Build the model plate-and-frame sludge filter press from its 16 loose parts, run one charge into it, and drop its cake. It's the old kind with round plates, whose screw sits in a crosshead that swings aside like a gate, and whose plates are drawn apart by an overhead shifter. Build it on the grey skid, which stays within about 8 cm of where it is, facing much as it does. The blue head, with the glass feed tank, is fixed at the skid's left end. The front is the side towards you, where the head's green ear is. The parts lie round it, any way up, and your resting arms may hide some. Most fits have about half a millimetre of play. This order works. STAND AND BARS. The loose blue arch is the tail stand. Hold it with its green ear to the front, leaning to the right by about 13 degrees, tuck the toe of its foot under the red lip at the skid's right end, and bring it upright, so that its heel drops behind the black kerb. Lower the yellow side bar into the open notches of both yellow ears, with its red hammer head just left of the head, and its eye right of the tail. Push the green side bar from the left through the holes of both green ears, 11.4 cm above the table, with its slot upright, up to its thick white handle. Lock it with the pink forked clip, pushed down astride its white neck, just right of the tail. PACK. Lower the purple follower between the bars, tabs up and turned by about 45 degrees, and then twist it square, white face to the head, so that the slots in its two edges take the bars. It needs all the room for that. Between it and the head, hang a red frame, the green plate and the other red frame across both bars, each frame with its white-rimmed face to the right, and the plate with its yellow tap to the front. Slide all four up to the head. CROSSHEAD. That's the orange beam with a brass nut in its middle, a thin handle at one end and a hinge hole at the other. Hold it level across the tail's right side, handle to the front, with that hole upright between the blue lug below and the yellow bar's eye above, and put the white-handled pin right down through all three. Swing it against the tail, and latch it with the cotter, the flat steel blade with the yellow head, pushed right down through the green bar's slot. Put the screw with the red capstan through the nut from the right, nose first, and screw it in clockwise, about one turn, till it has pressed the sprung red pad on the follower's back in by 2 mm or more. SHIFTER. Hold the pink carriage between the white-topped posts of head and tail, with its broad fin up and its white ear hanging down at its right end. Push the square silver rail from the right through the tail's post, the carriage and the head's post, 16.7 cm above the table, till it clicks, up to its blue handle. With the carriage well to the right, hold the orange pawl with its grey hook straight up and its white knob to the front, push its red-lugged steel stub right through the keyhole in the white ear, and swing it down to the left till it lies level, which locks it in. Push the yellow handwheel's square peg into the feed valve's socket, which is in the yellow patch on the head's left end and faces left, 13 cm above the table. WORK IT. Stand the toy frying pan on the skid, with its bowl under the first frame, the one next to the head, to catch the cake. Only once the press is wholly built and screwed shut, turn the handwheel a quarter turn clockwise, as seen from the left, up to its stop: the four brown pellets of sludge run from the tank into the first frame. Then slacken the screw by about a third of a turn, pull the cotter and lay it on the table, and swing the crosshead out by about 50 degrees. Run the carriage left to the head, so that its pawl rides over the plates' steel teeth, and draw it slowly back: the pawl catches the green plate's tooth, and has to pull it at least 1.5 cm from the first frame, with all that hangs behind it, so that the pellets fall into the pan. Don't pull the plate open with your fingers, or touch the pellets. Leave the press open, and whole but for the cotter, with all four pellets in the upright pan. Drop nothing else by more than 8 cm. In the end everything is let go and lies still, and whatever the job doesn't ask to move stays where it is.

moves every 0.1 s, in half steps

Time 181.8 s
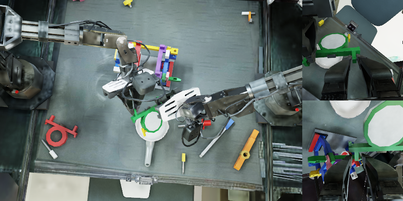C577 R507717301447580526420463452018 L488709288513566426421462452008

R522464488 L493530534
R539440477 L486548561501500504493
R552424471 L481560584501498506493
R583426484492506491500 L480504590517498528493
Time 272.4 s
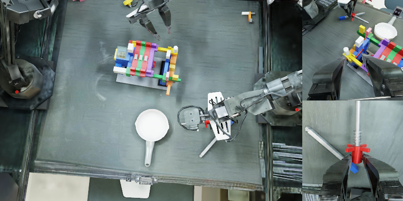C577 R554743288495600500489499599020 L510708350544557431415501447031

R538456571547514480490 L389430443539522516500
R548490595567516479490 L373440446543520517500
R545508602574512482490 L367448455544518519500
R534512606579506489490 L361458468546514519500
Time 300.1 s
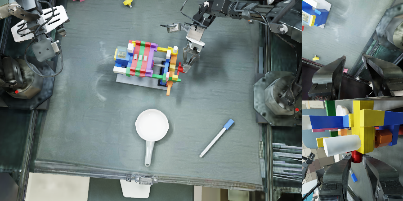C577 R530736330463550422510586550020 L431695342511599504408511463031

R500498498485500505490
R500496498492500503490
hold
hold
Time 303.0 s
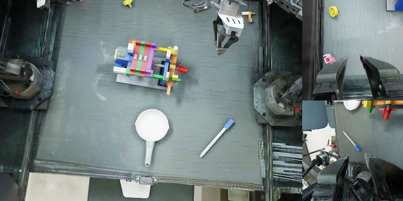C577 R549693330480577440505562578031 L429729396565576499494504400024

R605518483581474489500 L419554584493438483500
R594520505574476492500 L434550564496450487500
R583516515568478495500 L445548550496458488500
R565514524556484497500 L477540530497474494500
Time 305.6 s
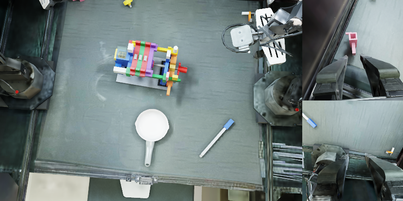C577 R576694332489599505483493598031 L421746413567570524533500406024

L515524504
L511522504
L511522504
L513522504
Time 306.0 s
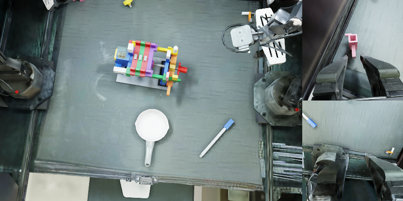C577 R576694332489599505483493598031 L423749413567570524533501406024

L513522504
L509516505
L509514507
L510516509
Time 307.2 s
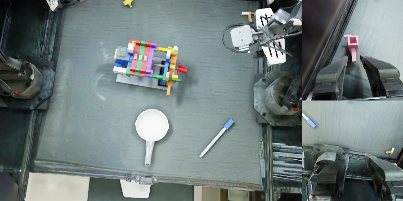C577 R576694332489599505483493598031 L425752414567571524533500406024

hold
hold
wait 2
L500500500498500500476
L500500502500500500476
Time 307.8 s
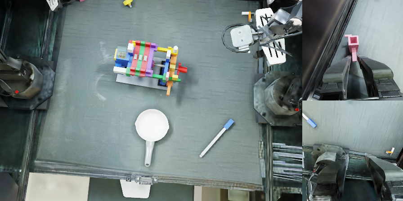C577 R576694332489599505483493598031 L425752414566571523533500406009

L502500500500500500490
L502500500500498498493
L502500500500500498493
L500502498500500500493
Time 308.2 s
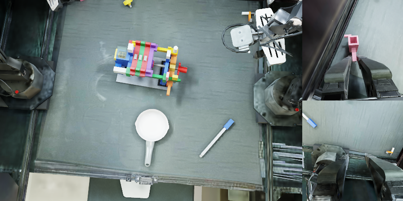C577 R576694332489599505483493598031 L426752414567571524533500406008

hold
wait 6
R489516486500492502500 L500476500
R479532471499484504500 L500450502
R467556445495472505500 L506410513503502495493
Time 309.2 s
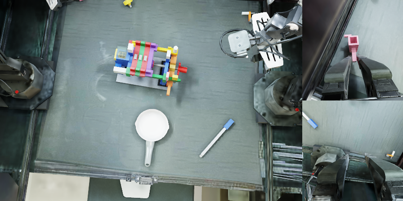C577 R574697331488599505480493598032 L425750414566571523534498406008

R463572425493464507500 L512382524507504493493
R470590402491458508500 L518354521507508495493
R475602389491452508500 L516336514508510499493
R495608381489452508500 L532334483511524504493
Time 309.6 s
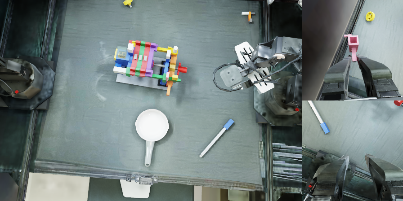C577 R569714313484599495453496588032 L428726415570569520530498405008

R511610381489452506500 L546340458514536512493
R525602394491458506500 L561360427515552518493
R533594407492464503500 L568376408518562523493
R531582432492474503500 L563390392521568527493
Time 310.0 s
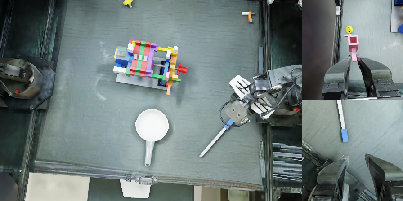C577 R572730296483598487434499575032 L437706404567574506503505400008

R526574447494480501500 L558396383523572529493
R515562469496490501500 L544402375528574532493
R507552479498494500500 L533404369530576532493
R502532489 L512408366532578533493
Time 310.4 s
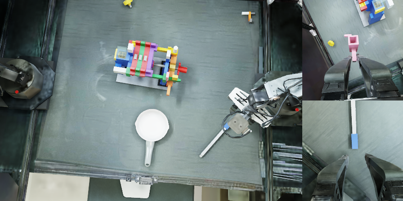C577 R575742289484597483428500569032 L447689378546588487449515415008

R501514496 L499408368534578533493
R500504498 L475410372538576532493
R502504498 L457410373541576530493
R502504500 L435440387545572527493
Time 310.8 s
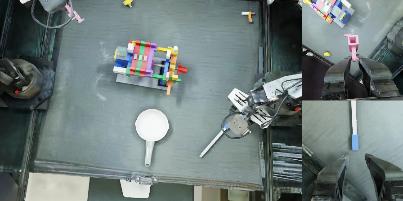C577 R574743289484597483428500569032 L443677357524597489416515448008

L422470397547570525493
L442532441533544517493
L467584475518522509493
L488600502507504505493
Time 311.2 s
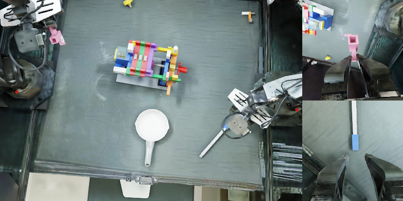C577 R575743289484597482427500569032 L432681342511599504403512481008

L495592505
L496572503
L498556500
L500532502
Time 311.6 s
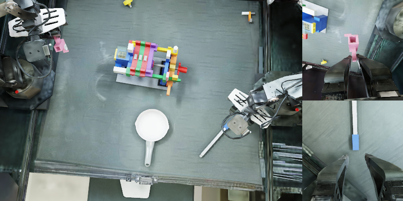C577 R575743289484597482427500569032 L431693342511599504403512481008

L503514504
L503506504
L505504503
L503502504
L505500503
hold
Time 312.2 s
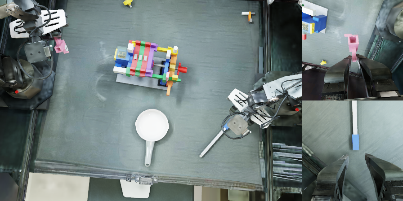C577 R575743289484597482427500569032 L431695343511599505402511481008

hold
hold
hold
hold
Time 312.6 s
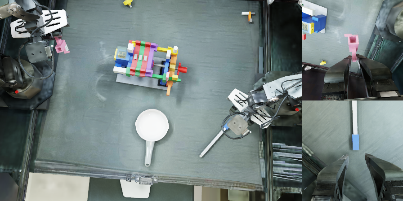C577 R575743289484597482427500569032 L431695343510599505402511481008

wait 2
R497514496
R493528493
R493540493
R495540493
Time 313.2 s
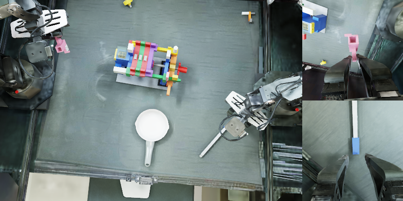C577 R574748288484597482427500569032 L431695343510599505402511481008

R497536494
R497522496
R498518498
R500518498
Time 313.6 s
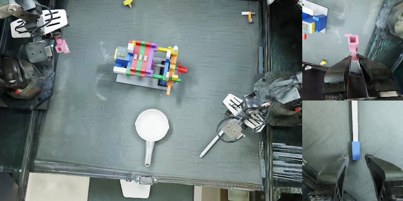C577 R573752287484597482427500569032 L431695343510599505402511481008

R500518498
R500518498
R500512498
R500512498
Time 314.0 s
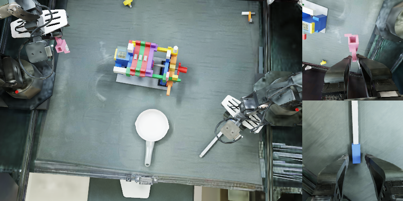C577 R572755287484597482427501569032 L431695343510599505402511481008

R500514498
R502510500
R502506500
hold
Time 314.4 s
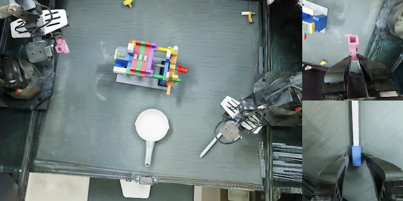C577 R572757286484597482427501569032 L431695343510599505402511481008

hold
hold
hold
R502500502500498500468
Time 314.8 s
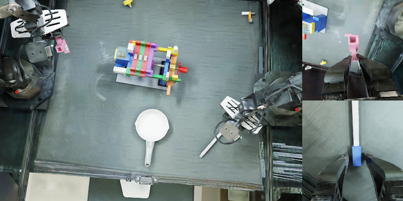C577 R572757286484597482427501568025 L431695343510599505402511481008

R502500502502498500468
R502500500502500500482
R500498500500500500485
R500500500500500500485
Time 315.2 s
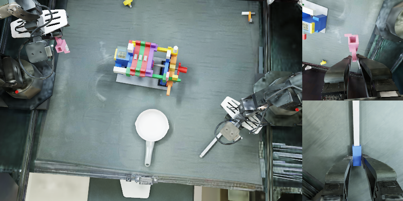C577 R573757286484597483427500568015 L431695343510599505402511481008

R500500500500500500485
hold
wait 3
R498476500 L510500500497486496493
R496452499 L520500499495472495493
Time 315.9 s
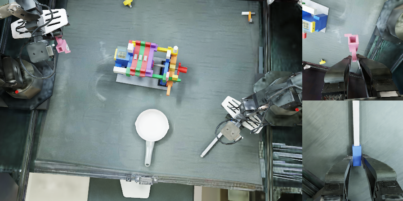C577 R573755287485597483427501568015 L432695343511599504404512475008

R488418500498502502490 L534502498492456491493
R478394502499504504490 L544502497488446488493
R463382534498530502490 L554502495483432485493
R451380569498554502490 L560502494481424483493
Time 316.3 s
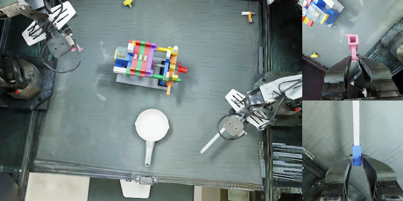C577 R571738290484597484434501575015 L440695342517599502422514439008

R446388604499572504490 L564502494477420484493
R451396618501580504490 L566502493475420484493
R469404629501584504490 L566500493473418484493
R481408633501584504490 L564500494471420486493
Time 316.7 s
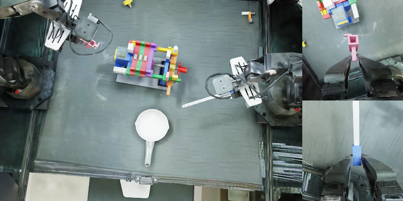C577 R565722311478597494477501597015 L451696341526597497466506406008

R500422626501578504490 L562500494469420487493
R511434614501572506490 L564498494469422487493
R494474574501546506490 L562498496467422487493
R473510545501524504490 L561498498466422489493
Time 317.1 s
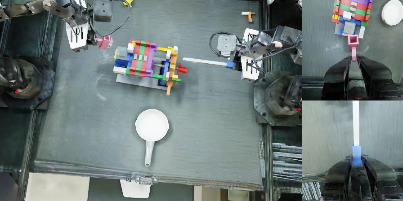C577 R566715328476597503515500599015 L461697340534594493517487402008

R453514520503506504490 L561496498464422490493
R452506514 L561496498462422490493
R463496508 L559494500462422490493
R474490504 L555496503460422490493
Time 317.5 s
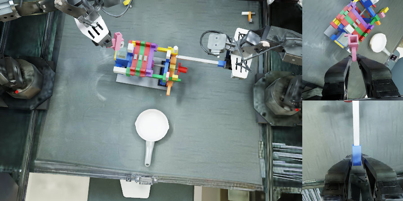C577 R561718330477597504517500598015 L472697338542590489560463429008

R482488503 L556496505458422493493
R486488502 L556494507458424493493
R486488502 L554494507456424493493
R490490500 L554496505454426493493
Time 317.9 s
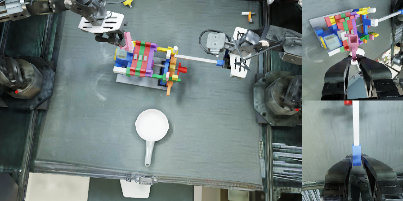C577 R560717330476597505517500598015 L481697338550585486583448479008

R494496499 L554496507454426493493
L552496510453426496493
L552496508451428496493
L552498508451430496493
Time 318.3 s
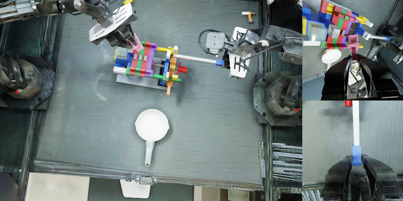C577 R559717330475597505517500599015 L489698338556581485581449529008

L550500508449432496493
L548500508449432496493
L547502504447432497493
L545508505445432497493
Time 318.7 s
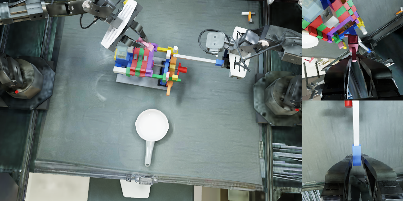C577 R559717330475597505517500599015 L499699340565575486552471580008

L541514503449440498493
L535520500453448500493
L524534498464460500493
L518546499471468499493
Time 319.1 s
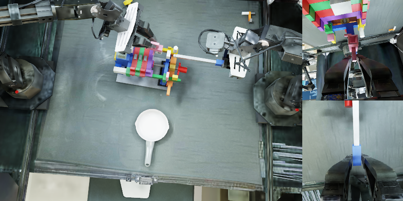C577 R559717330475597505517500599015 L505702341569571487525493597008

L506552497484482501493
L497550496492492501493
L493532497
L491514497
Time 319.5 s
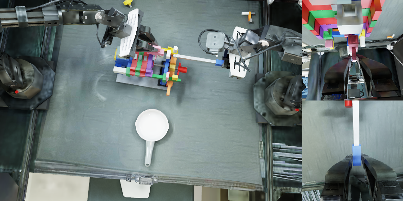C577 R559717330475597505517500599015 L507710341570570487517501599008

L493504497
L494504499
L494502499
L491502497
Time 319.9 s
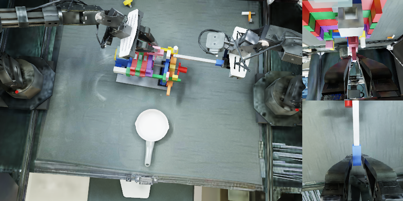C577 R559717330475597505517500599015 L506711341570570487517501599008

L493500497
L498496498
L500494498
L500492500
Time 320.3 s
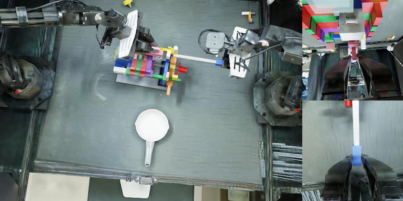C577 R559717330475597505517500599015 L506712341570571487517501599008

L500492498
L500496500
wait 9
R498498500 L504500497
R494498501500502498490 L508498497498500498493
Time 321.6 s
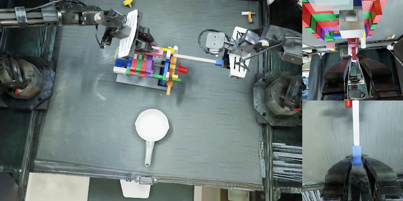C577 R559717330475597505517500598015 L506711341570570487517501599008

R494500501 L512500496
R494500501 L514500498498500498493
L513502496
L512502500
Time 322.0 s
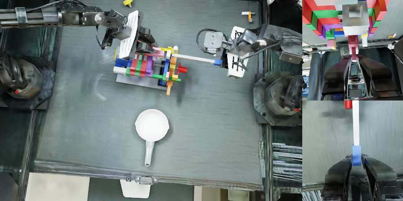C577 R558717330476597505518500598015 L507710340571569487517501598008

L509504503
L509504503
L509506503
L506504501
L504504501
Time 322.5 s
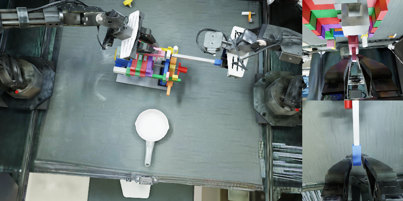C577 R558717330476597505518500598015 L507711340571569486517502598008

hold
hold
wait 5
R500500500
R498498498500500498490
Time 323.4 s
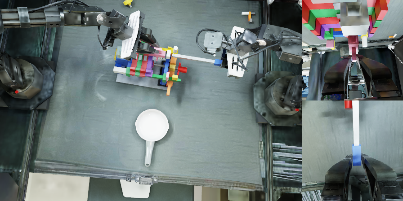C577 R558717330476597505518500598015 L508711340571569486517502598008

R496498501
R494498499
R494500501
R494500501
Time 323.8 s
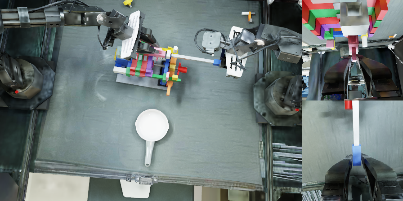C577 R557717330477597504518500598015 L508711340571569486517502598008

R494498503
R492498501
R492500501
R492500501
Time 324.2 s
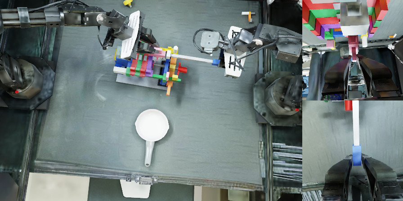C577 R556717330477597504518500598015 L508711340571569486517502598008

R490498502
R490498502
R492500501
R492500501
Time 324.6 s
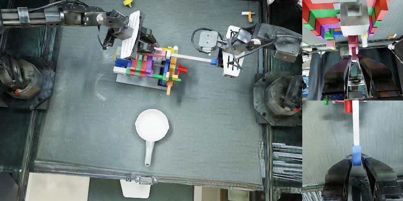C577 R555716331477597504518500598015 L508711340571569486517502598008

R492500501
R492500501
R492500501
R492500501
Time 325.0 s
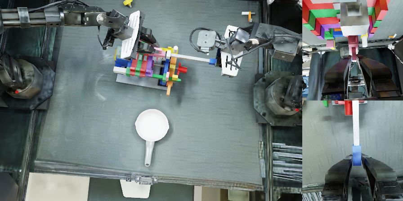C577 R554716331477597504518500598015 L508711340571569486517502598008

R492502503
R490502504
R492502501
R492502501
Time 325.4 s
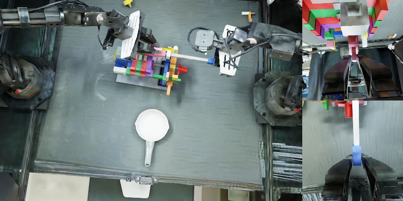C577 R552717331477597504518500598015 L508711340571569486517502598008

R492500501
R492500501
R490500502
R488500502
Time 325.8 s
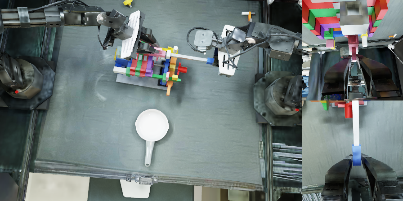C577 R552717332478597504518500598015 L508711340571569486517502598008

R500500500
R500500500500500500490
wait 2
R500500498
R502498500500498502490
R502496500506498501490
R500498498510498500490
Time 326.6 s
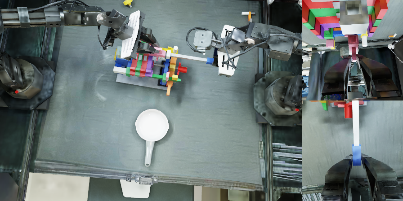C577 R552717332478597506518498598015 L508711340571569486517502598008

R498498498508500501490
R496500501
R494498501493498505490
R490498500483498507490
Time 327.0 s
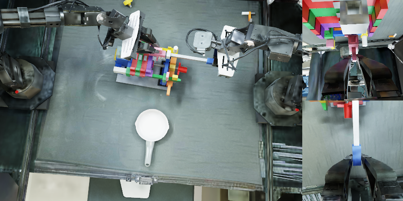C577 R552717332478597505518499598015 L508711340571569486517502598008

R486498500485498505490
R480498501492500503490
R478498502
R500500500500500500490
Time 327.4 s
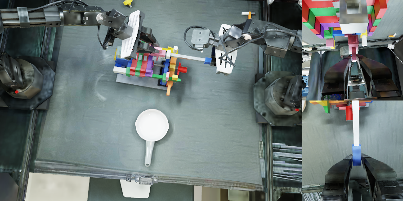C577 R550717332478598501518503598016 L508710340571569486517502598008

R500500500
hold
hold
R502496498502500502490
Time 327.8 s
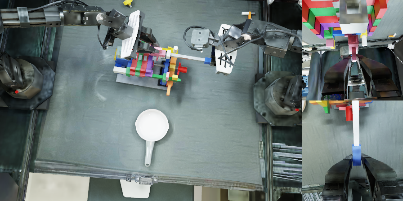C577 R550717332478598501518503598015 L508710340571569486517502598008

R504492497507500503490
R504492497512500502490
R502494500514500502490
R496498501510500500490
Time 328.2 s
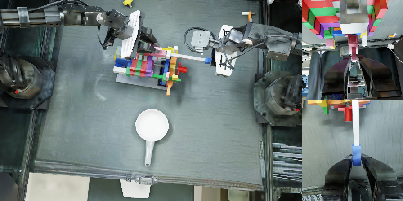C577 R550716332478597507519497598016 L508710340571569486517502599008

R490500502
R486500502
R482500503494498503490
R478498504487498506490
